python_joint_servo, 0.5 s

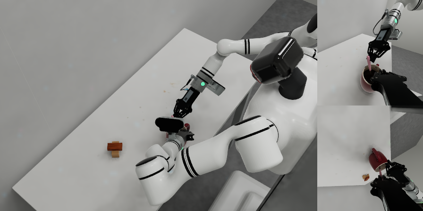R joints 31 105 64 71 91 -52 -48, 331 27 129, 11 80 -59, -83 40 39, 11. L joints -39 -83 -7 -79 160 16 -43, 275 34 86, 17 -76 -63, -91 -36 19, 6. Camera -56 662 1199, 36 -48 -80, -80 -59 0
right.servo_j([0.534, 1.830, 1.113, 1.236, 1.582, -0.911, -0.831])
right.gripper.move(0.011)
left.servo_j([-0.674, -1.450, -0.121, -1.378, 2.799, 0.287, -0.757])
left.gripper.move(0.006)

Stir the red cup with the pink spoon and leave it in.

right.servo_j([0.529, 1.869, 1.208, 1.019, 1.754, -1.009, -1.051])
right.gripper.move(0.000)
left.gripper.move(0.000)
